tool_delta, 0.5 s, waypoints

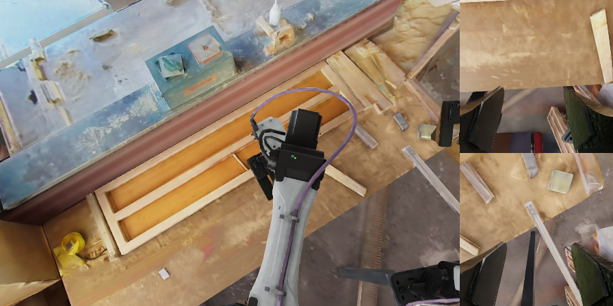R 477 709 285, 0 84 54, 100 -1 2, 76. L 72 710 180, -12 95 29, 88 -3 47, 72. Camera 899, -7 94 33, 100 8 0

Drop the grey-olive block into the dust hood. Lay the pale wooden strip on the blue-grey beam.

R504524573491509513493 L473574559510495476488
